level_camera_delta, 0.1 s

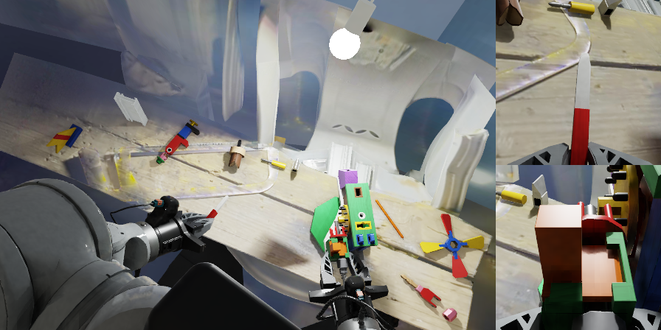R 187 894 107, -6 51 86, 100 0 7, 36. L -85 870 183, 62 68 39, 76 -40 -50, 8. Camera 972, 0 94 33, 100 0 0

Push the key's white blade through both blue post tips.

R506499499500493500464 L541462489482509477492
